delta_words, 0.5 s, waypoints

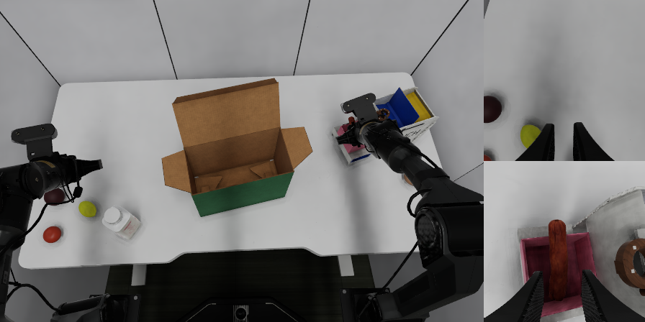R 318 750 444, 15 81 57, 94 -29 17, 27. L -367 651 288, -10 86 51, 98 0 20, 12. Camera 880, 0 91 42, 100 0 0

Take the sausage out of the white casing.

R left 4 down 6 away 17 tipaway 1 tipright 1 close 1 L right 0 close 1
